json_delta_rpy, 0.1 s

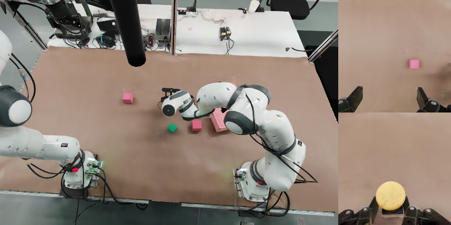R 492 -4 59, 69 -1 -72, -1 -100 1, 41. L 507 472 562, 8 0 -100, 5 -100 1, 85. Camera -174 -23 1133, 45 2 -89, 6 -100 1

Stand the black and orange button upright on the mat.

{"right": {"position": {"x": 0.1, "y": 0.2, "z": -3.1}, "rotation": {"roll": 0.0, "pitch": -0.1, "yaw": 0.2}, "grip": 0.01}}
